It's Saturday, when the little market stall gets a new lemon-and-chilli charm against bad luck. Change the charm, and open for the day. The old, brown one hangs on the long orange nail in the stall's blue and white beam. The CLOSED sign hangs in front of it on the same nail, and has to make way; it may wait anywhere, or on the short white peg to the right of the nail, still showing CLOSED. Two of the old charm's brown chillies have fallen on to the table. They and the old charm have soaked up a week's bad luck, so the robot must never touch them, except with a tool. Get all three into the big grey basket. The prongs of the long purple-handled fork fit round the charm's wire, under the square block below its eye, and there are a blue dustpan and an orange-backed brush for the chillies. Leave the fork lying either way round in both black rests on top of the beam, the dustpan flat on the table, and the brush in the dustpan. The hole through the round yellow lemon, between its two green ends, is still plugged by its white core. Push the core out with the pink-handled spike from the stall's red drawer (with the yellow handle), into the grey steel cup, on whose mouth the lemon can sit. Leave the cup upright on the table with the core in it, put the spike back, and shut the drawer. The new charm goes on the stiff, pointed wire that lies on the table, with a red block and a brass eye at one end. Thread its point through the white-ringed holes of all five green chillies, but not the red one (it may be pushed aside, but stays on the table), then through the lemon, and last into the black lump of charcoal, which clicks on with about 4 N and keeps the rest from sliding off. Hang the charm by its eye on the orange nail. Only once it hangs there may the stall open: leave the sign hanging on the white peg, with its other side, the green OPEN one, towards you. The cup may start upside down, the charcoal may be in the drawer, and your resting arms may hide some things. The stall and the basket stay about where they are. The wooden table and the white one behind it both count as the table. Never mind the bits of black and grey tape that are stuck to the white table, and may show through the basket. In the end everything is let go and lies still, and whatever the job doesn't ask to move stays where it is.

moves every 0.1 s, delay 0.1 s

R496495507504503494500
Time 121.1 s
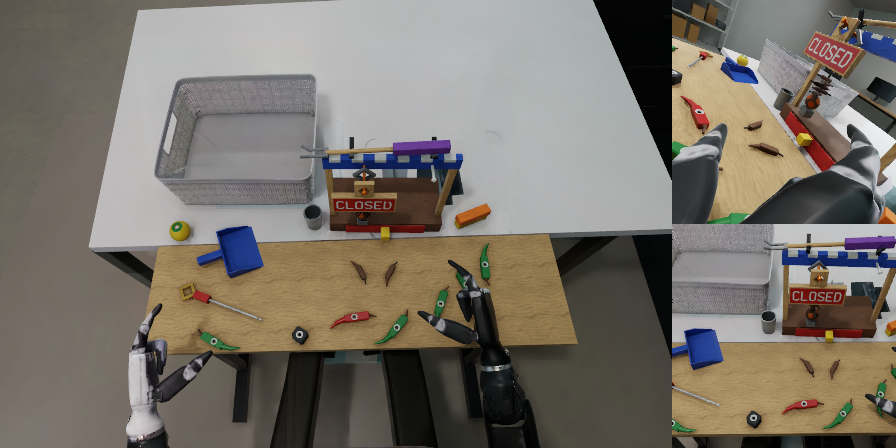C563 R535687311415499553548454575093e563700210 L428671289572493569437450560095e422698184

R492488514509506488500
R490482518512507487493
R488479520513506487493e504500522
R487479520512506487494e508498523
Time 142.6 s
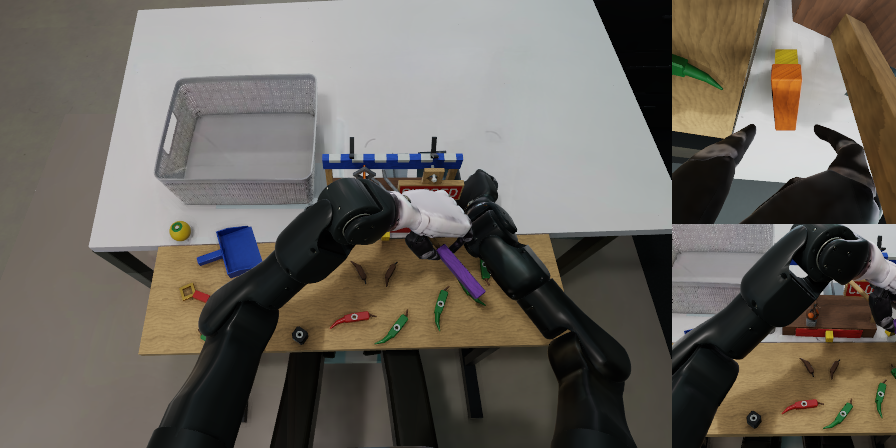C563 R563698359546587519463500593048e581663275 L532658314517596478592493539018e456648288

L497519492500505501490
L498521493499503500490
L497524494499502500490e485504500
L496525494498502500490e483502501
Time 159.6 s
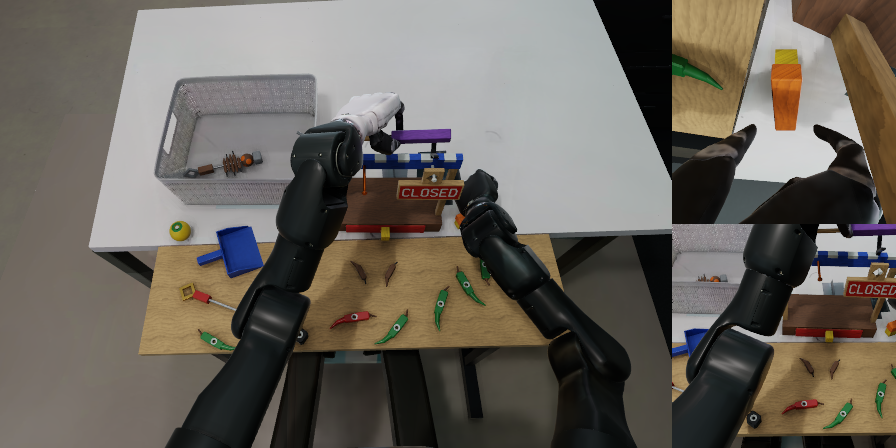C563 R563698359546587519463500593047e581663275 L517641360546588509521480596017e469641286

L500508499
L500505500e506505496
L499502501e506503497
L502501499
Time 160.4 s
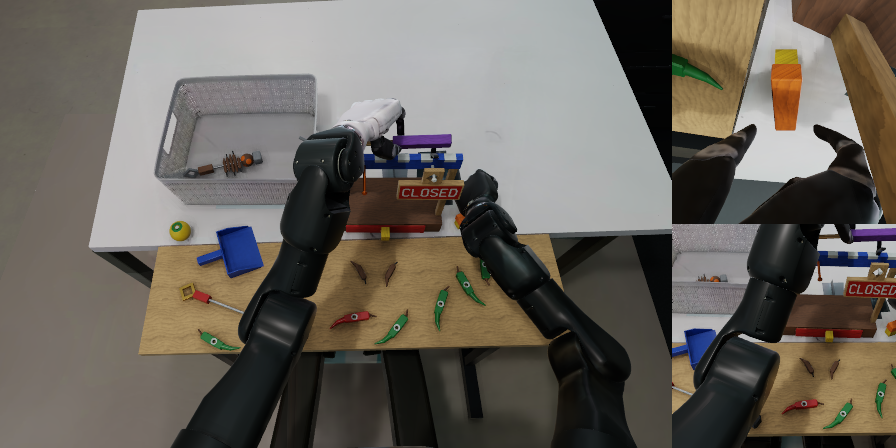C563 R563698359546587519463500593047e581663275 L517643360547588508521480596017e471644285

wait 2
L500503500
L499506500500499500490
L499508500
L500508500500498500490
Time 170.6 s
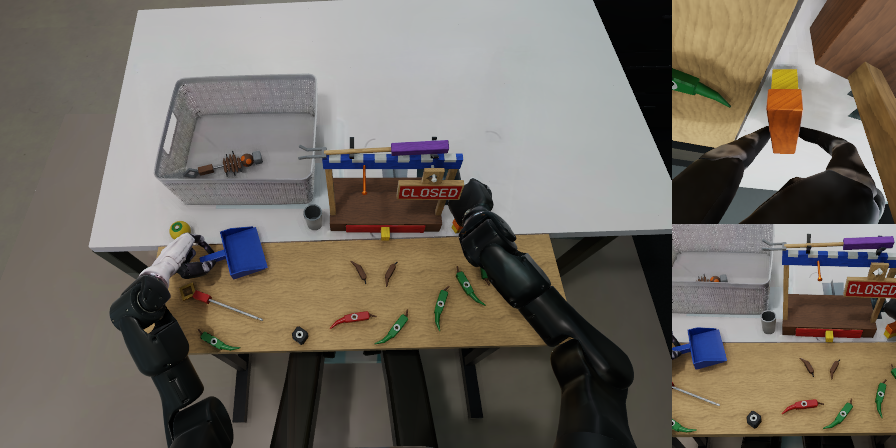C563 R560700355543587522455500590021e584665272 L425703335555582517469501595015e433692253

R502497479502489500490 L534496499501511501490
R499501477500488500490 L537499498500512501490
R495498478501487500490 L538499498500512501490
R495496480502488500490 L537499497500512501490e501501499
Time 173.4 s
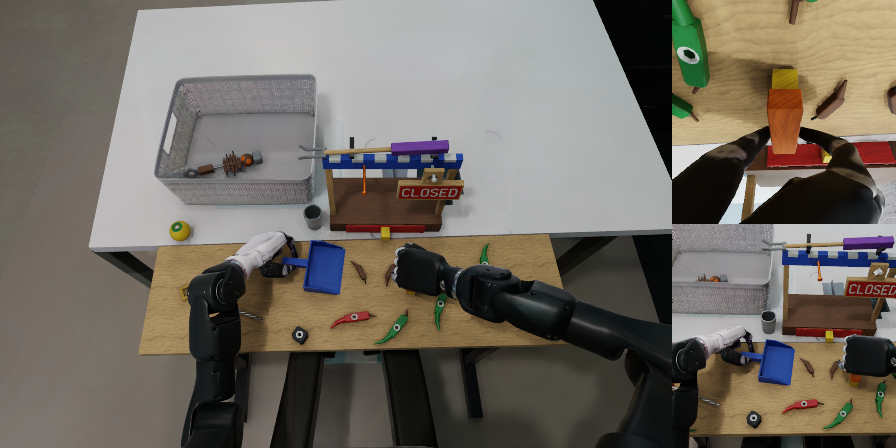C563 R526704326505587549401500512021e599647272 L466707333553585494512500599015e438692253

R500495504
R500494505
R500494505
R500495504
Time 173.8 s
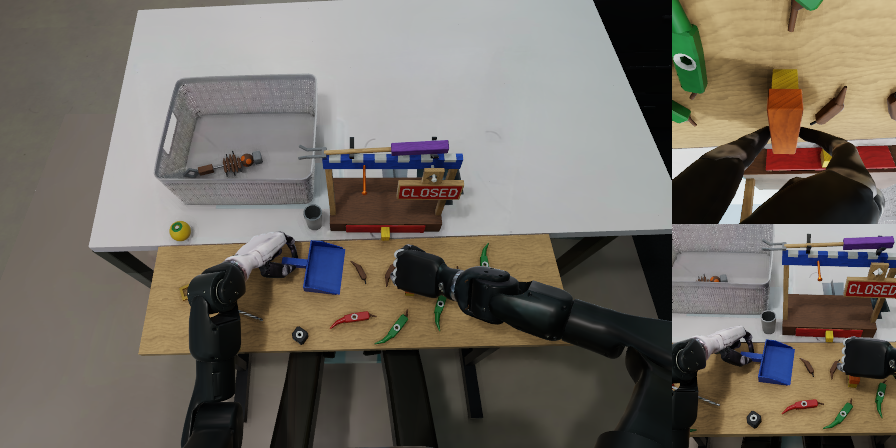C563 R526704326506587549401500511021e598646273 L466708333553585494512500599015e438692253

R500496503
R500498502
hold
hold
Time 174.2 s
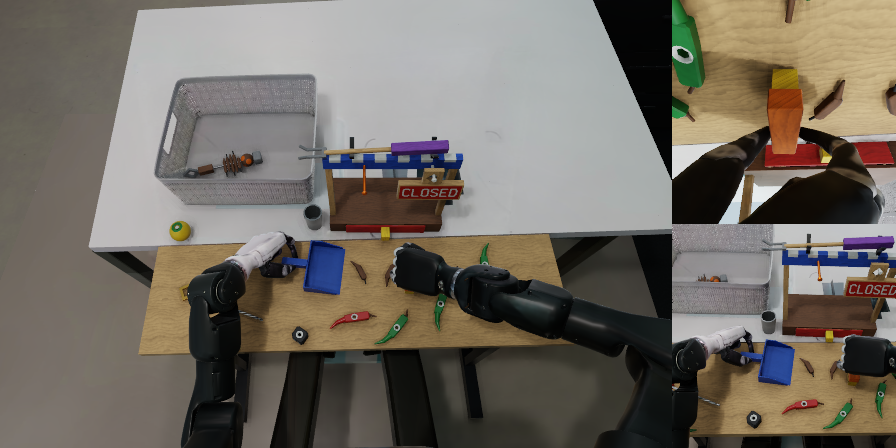C563 R526703327505586550401500511021e598646274 L466708333553585494512500599015e438692253

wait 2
R491502502 L500500501
R482505503 L500501501
R475503503
R472501502
R473500502
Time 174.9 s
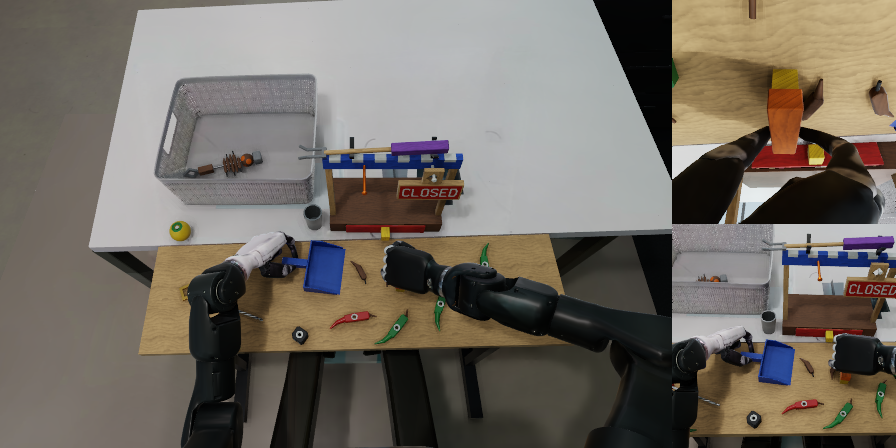C563 R520704328506586550401500512021e594648276 L466708333553584494512500599015e438692253

R472500502
R473500502e478501513
R472500502e478500513
R473499502
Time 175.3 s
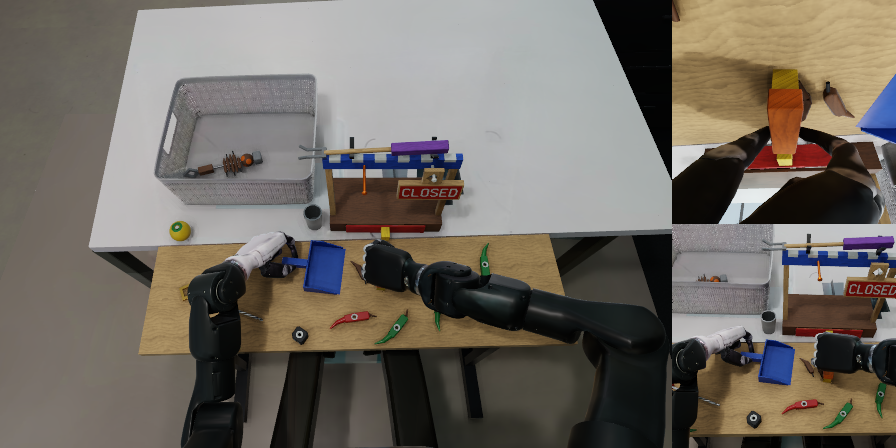C563 R511705329505586550401499512021e586649280 L466708333553584494512500599015e438692253

R472499501
R473499501
R473499501
R473499501
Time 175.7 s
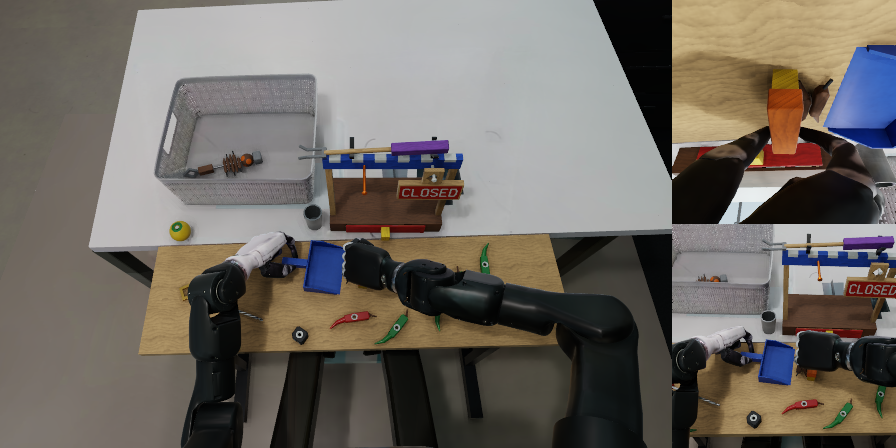C563 R501704330506586550401500512021e578650284 L466708333553584494512500599015e438692253

R473500501 Le495500499
R474499501 Le494500499
R476499501
R477498501
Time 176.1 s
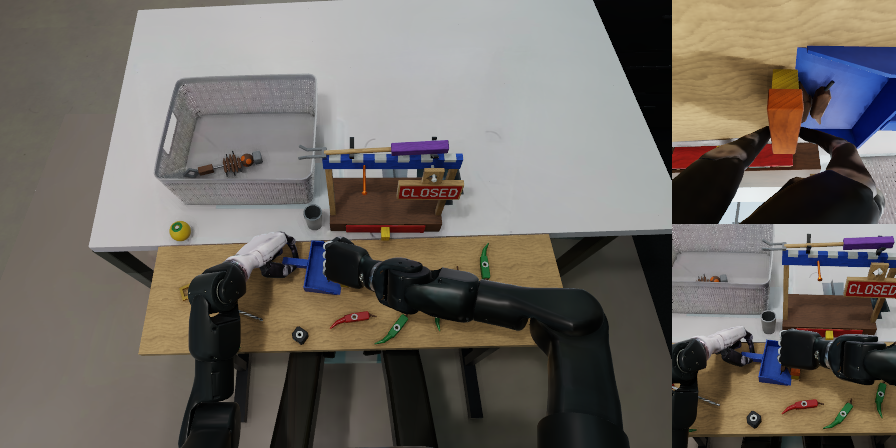C563 R492704331506586550401500512021e570651287 L466708333553585493513500599015e437692253

R478499500
R494492499
R510486498
R518485500
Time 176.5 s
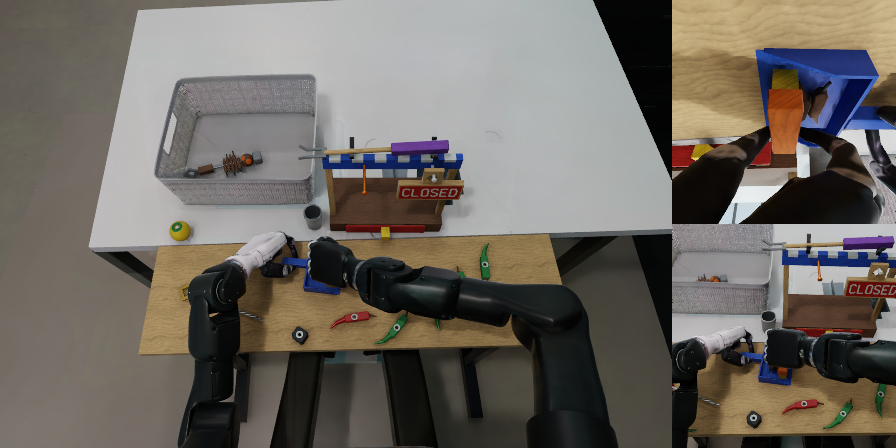C563 R487703331505587550401499511021e565651288 L466708333553585493512500599015e437692253

R515490502
R511493500
R510493498
R510492499
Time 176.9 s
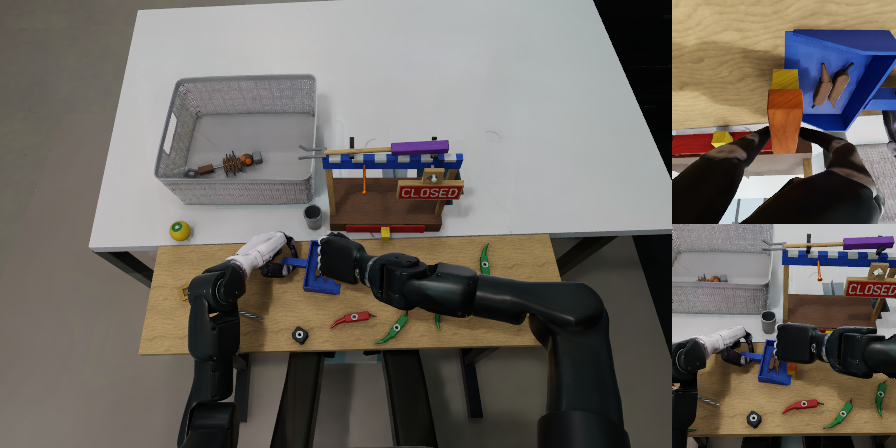C563 R491699331505586550401499512021e570648288 L466708333553585494512500599015e437692253

R510493500
R508494500
R507495499
R507495499
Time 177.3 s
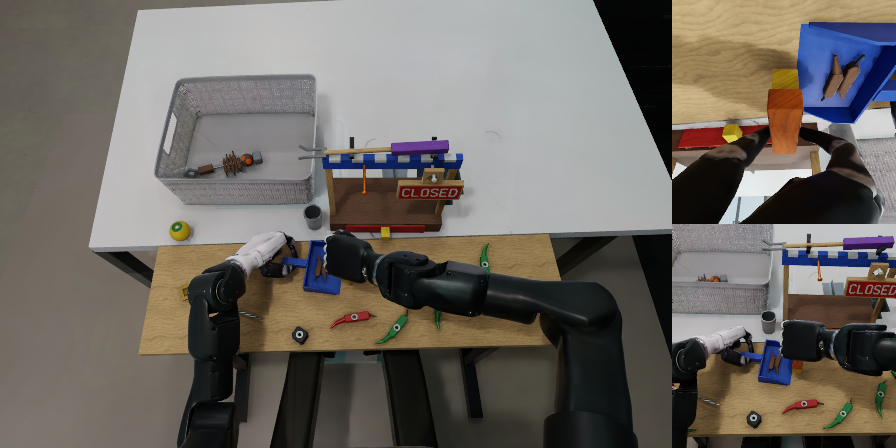C563 R494696331505586550401499512021e573647287 L466708333553585494512500599015e437692253

R508494499
R505496500
R503498500
hold
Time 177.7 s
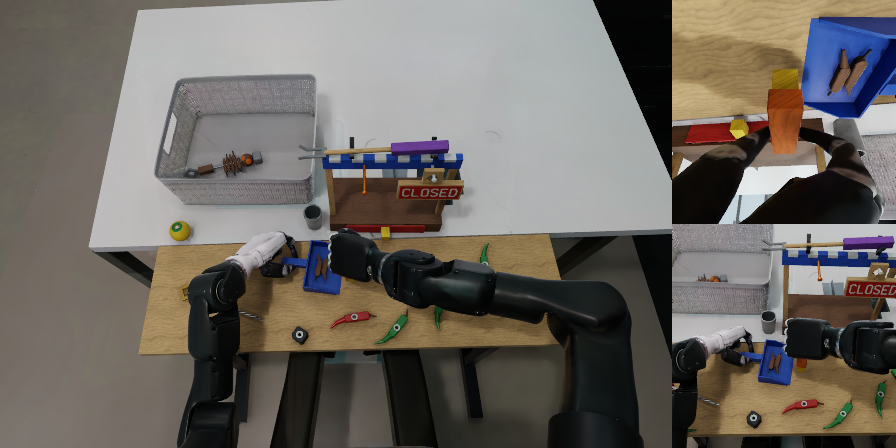C563 R496695331505586550401499512021e575645287 L466708333553585494512500599015e437692253

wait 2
L497491500499500492490
L493483501499500484490
L482468505499498489490
L477456507500498495490
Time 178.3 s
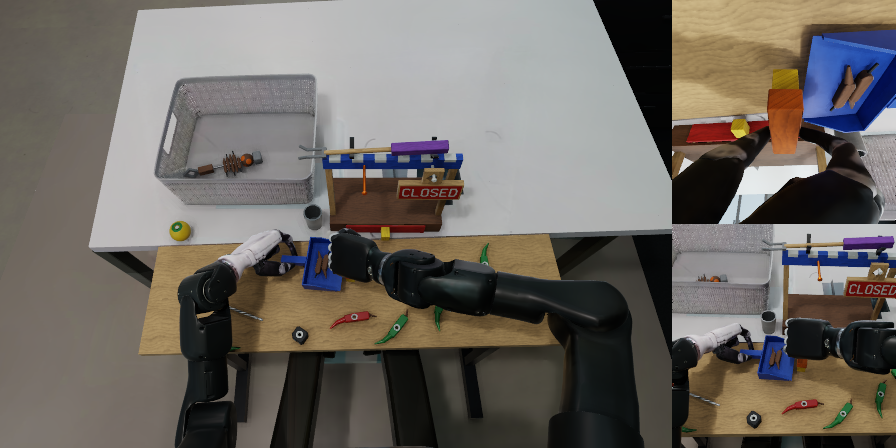C563 R496695330505586550401499512021e575645287 L465704333564576492512500599015e435691254

L479444519503498497490
L479444527503497499490e476470533
L480445532502496500490e477465535
L477448534502494501490
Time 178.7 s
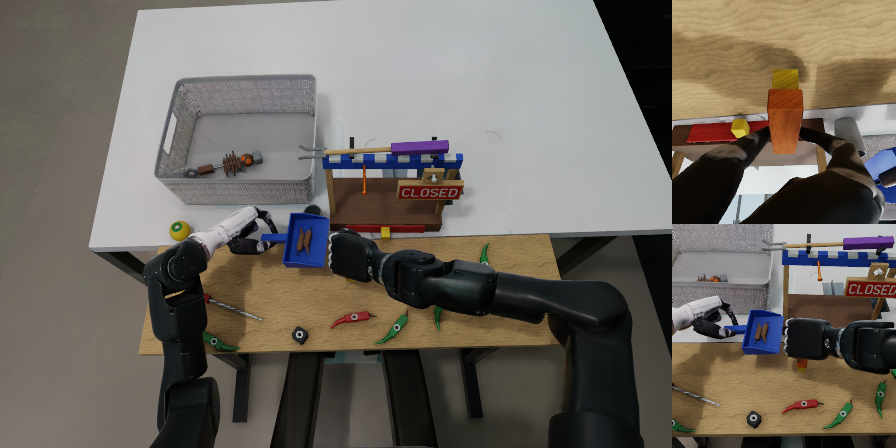C563 R496695330505586550401499512021e575645287 L457686339569572495508500600015e429684263

L479459534502494501490
L482470533501494501490
L483477533500493501490
L489483522501496500490
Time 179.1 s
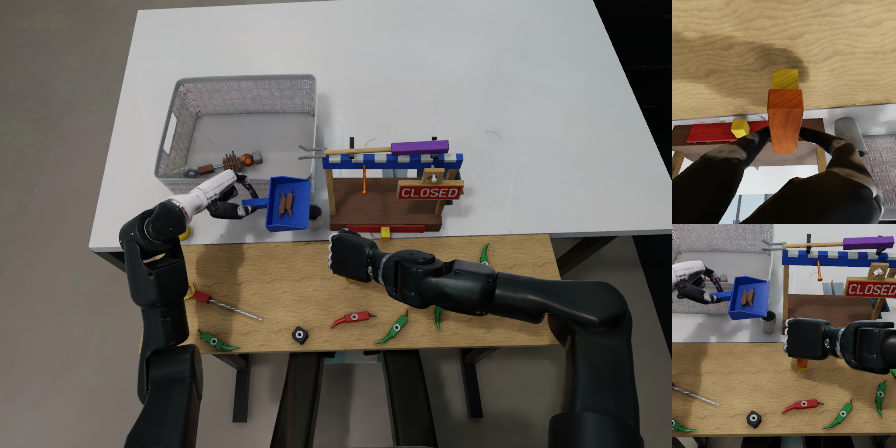C563 R496695330505586550401499512021e575645287 L450674351568573500500500600015e425672273

L489487522501496501490
L485492529500494501490
L482492533500492501490
L488490522501495501490
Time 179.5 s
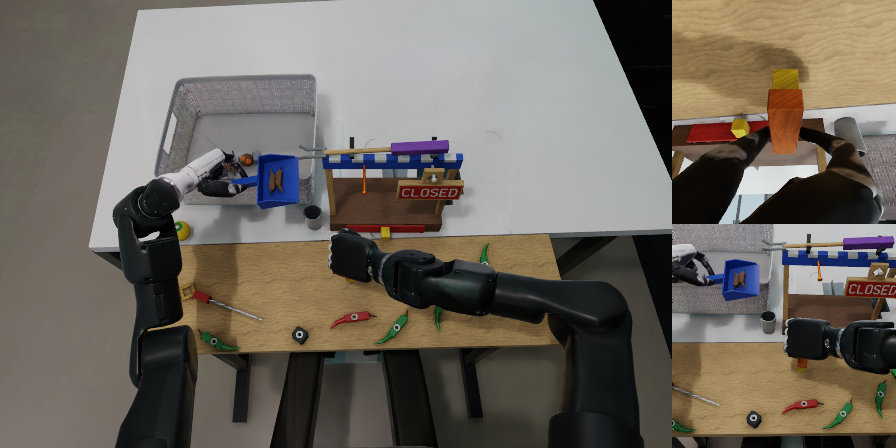C563 R496695330505586550401499512021e575645287 L445671362568573506491501600015e424664279

L488491522501495501490
L484494528501493502490
L481494532500492502490
L488491521501496501490
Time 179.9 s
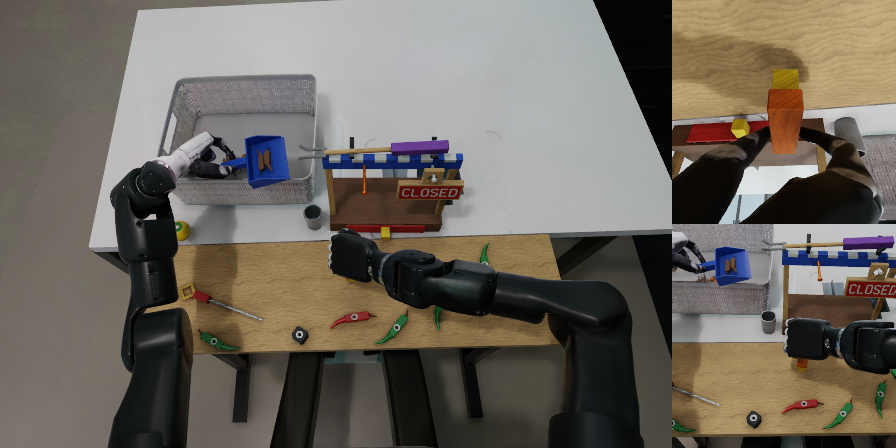C563 R496695330505586550401499512021e575645287 L439671372566574512481501598015e424656283

L488492521501495503490
L483497528502492506490
L488497522501494506490
L499491512503499510490
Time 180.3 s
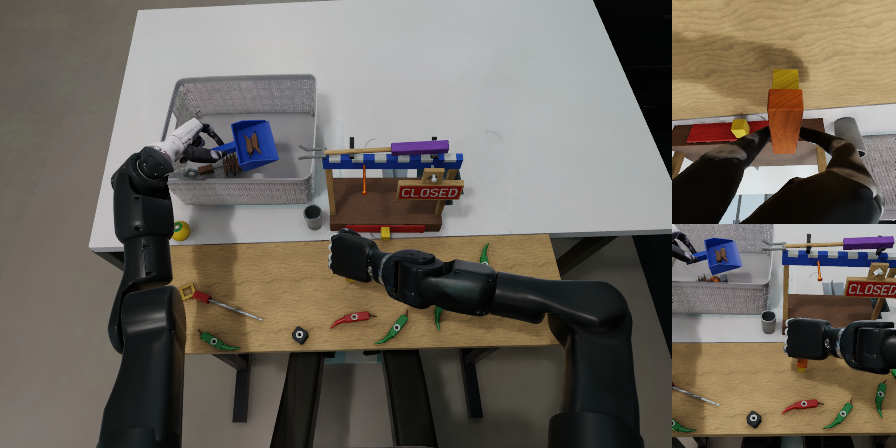C563 R496695330505586550401499512021e575645287 L432672381561577519471499596015e425645287

L504491508505501517490
L506496505505501519490
L512501503504502518490
L512508502505503518490
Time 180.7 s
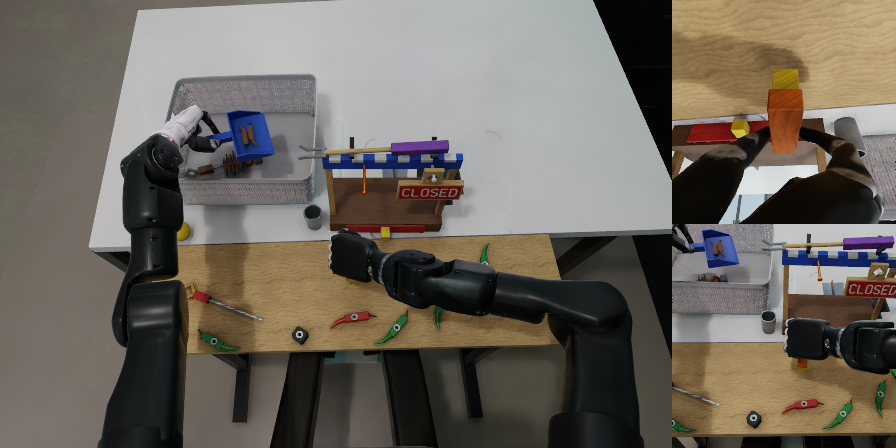C563 R496695330505586550401499512021e575645287 L431668384542587525471487595015e428643289

L511510503505504519490e518517497
L512514503505504518490e518517497
L519515503505506515490
L517514502505507518490
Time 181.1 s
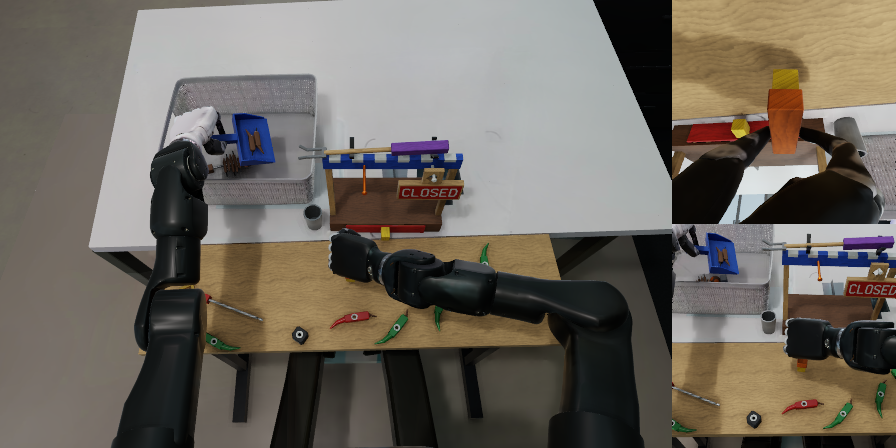C563 R496695330505586550401499512021e575645287 L433671386519593531480473594015e433649288

L514513502505507518490
L514508502504507518490
L515506501503507518490
L516502502503508518490
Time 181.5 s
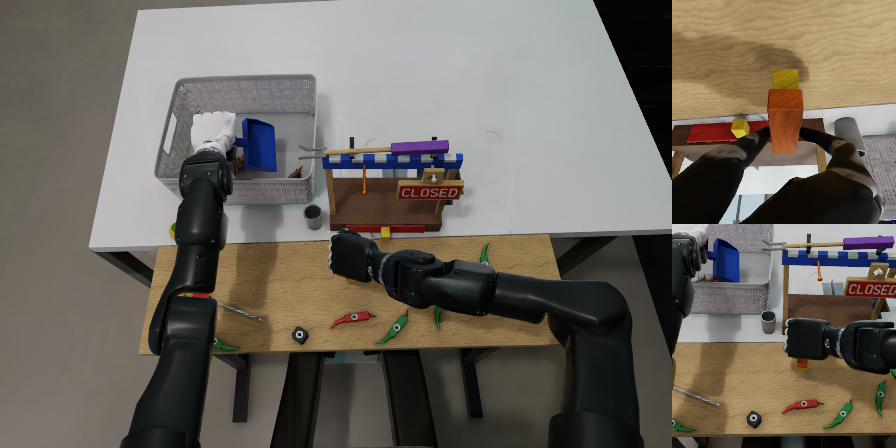C563 R496695330505586550401499512021e575645287 L437675387497593537495463593015e436653286

L516502502502509518490
L514501502502508516490
L512501502502507514490
L511501502501506512490
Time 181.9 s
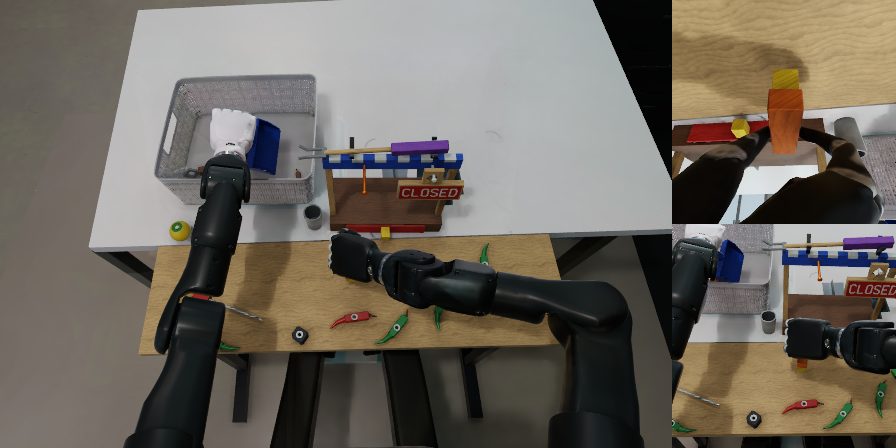C563 R496695330505586550401499512021e575645287 L441674389479589541513461591015e437654286

L510502501501506512490
L510501501502506512490
L511501502502506512490
L509501501500504507490
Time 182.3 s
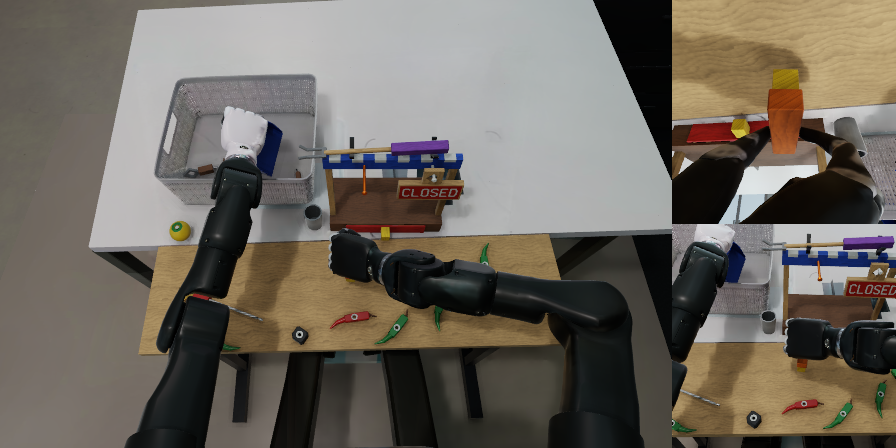C563 R496695330505586550401499512021e575645287 L443675389468583545526462589015e438654286

L506502500499502502490
L503500500
L502499500
L503499500
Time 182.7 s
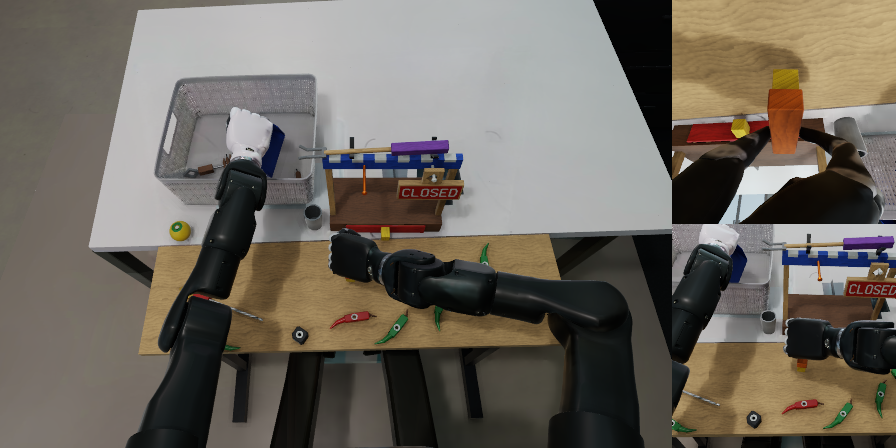C563 R496695330505586550401499512021e575645287 L444676389466582546529463588015e439654286

L503500500
L502499500
L502499500
hold
hold
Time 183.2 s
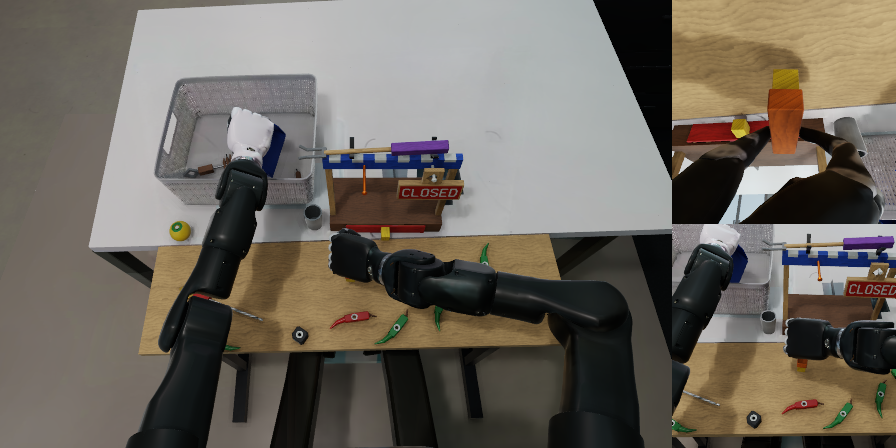C563 R496695330505586550401499512021e575645287 L445676389466582546530463588015e439654286

L495491498498498493490
L490482496496495485490
L486475496496494482490
L482472497496494482490
L482473497496494481490
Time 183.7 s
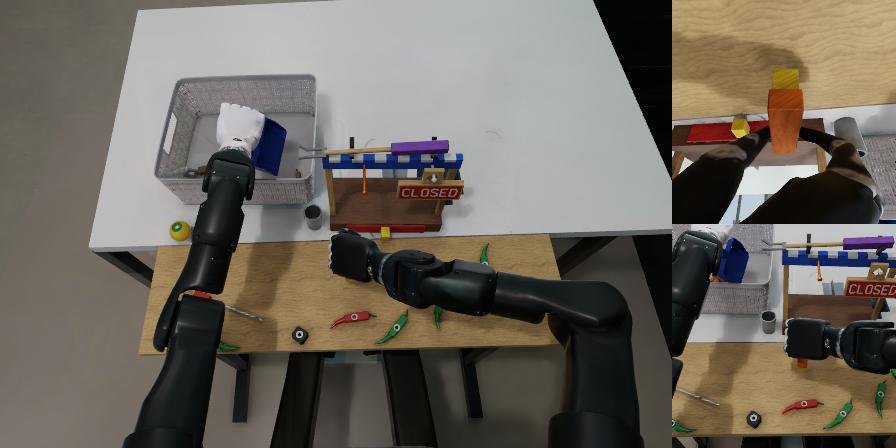C563 R496695330505586550401499512021e575645287 L444670387481590539518464592015e437652287

L482472497496494481490
L483472496496495481490
L484472496496495482490
L487478485496499482490
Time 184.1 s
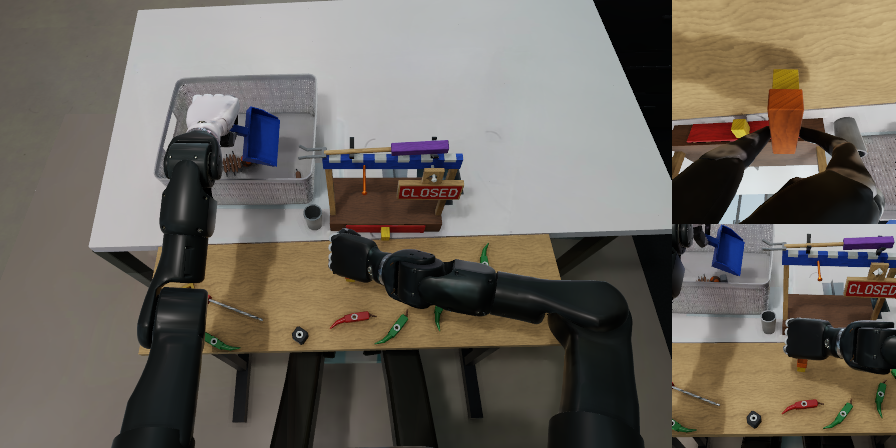C563 R496695330505586550401499512021e575645287 L439662385503595531503469595015e433648288

L492483474496503481490
L491498468496504485490
L490514465495505489490
L492521464495506490490
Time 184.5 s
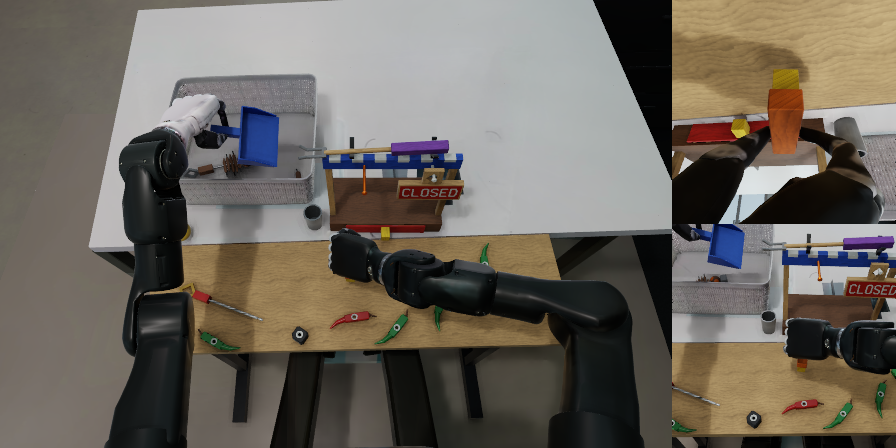C563 R496695330505586550401499512021e575645287 L439655375527593525502473596015e427651286

L492523465495505490490
L492523465495505491490
L493524465495505492490e476527477
L494518476496503495490e477517482
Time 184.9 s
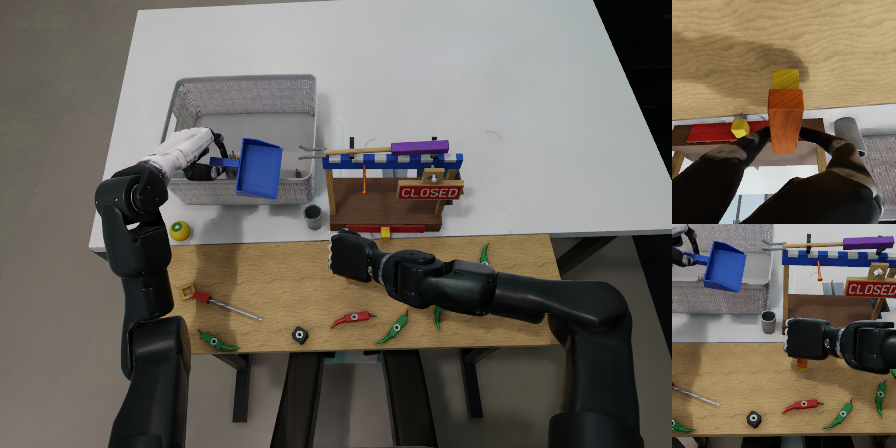C563 R496695330505586550401499512021e575645287 L439661362542589517508478597015e422661280

L490523477495501497490
L493526473494502495490
L496528470494503494490
L495523478495501496490e480514480
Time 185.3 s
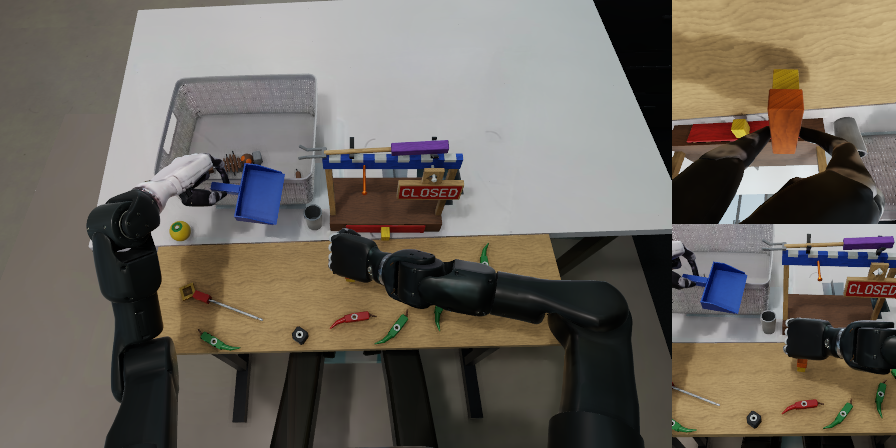C563 R496695330505586550401499512021e575645287 L438668352549587510512482598015e416668273

L495526481495501497490e478512479
L492531481495501499490
L493536479494500498490
L496528484495500498490
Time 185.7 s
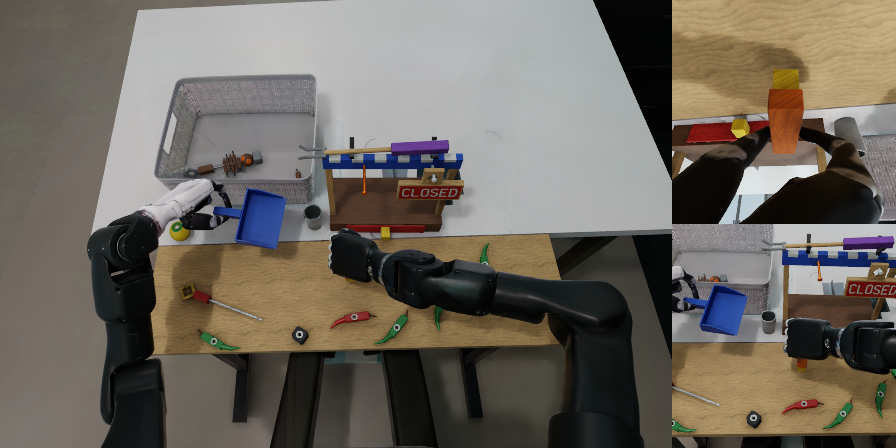C563 R496695330505586550401499512021e575645287 L438677345553585503513488598015e411673266

L498527484496501498490e486510481
L500530482496502498490e484510479
L495536479494501500490
L494528484495499499490
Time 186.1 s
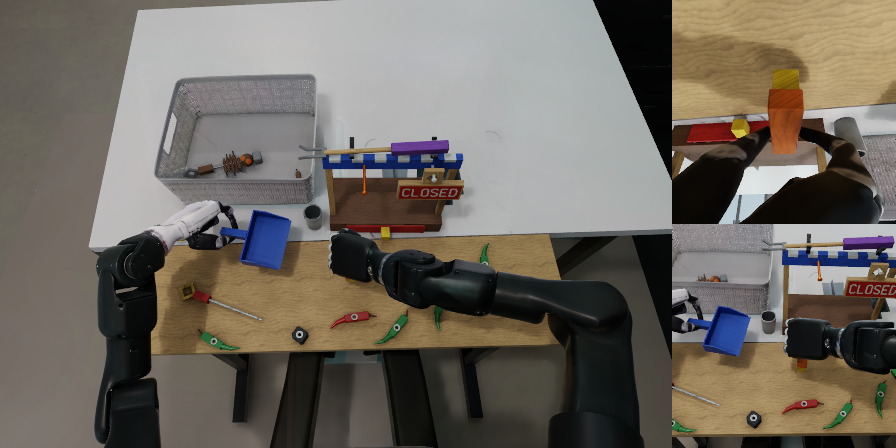C563 R496695330505586550401499512021e575645287 L438687339555584498516492598015e408678259

L497526485496500499490
L499527485496501499490e491507484
L500526486496501498490e490505485
L496525487496500500490
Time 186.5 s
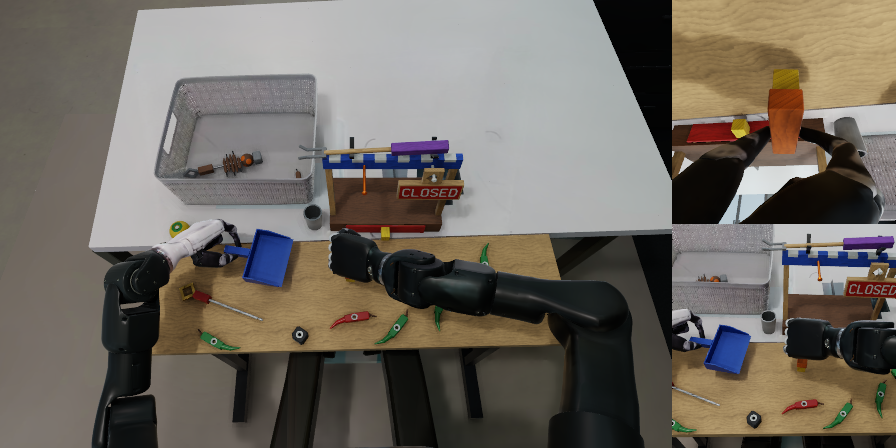C563 R496695330505586550401499512021e575645287 L439697334556582493517497598015e406681254

L494517491
L497513495
L498512498
L499512498
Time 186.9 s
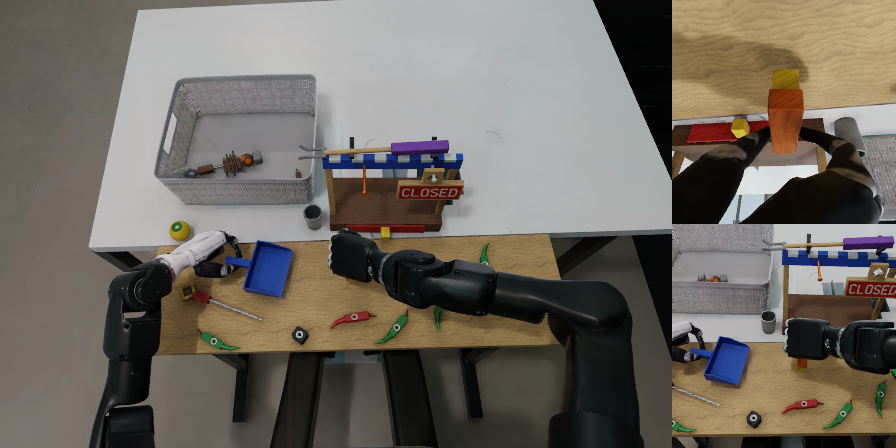C563 R496695330505586550401499512021e575645287 L438703331556582491517499599015e405683251

L499511498
L499510498e495499497
L500510499e495499497
L498510498
